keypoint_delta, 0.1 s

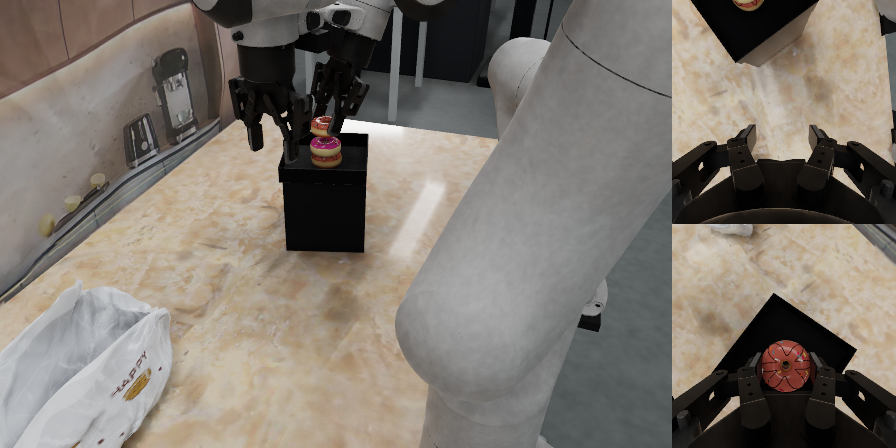R -17 402 943, -32 92 -21, -53 1 85, 48. L -91 364 758, 0 100 0, 79 0 -61, 58. Camera 631, 0 55 84, 100 0 0

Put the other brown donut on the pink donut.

R499508497496500507502499500 L500500500504500497497500503
